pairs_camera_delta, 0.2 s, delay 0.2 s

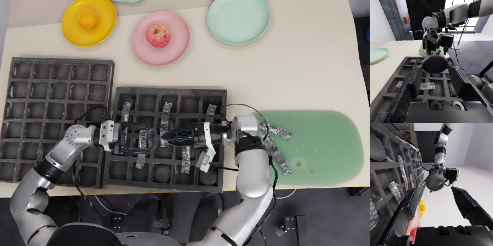R -39 41 752, -98 13 14, -16 -23 -96, 64. L -92 40 759, 100 3 2, -3 97 -24, 49. Camera 867, -16 -22 -96

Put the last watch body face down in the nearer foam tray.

R: position x=-23 y=-4 z=+2 rotation rx=+0.2 ry=+0.2 rz=+0.0 grip=+1 | L: position x=+0 y=+0 z=-1 rotation rx=+0.1 ry=-0.1 rz=+0.1 grip=-11
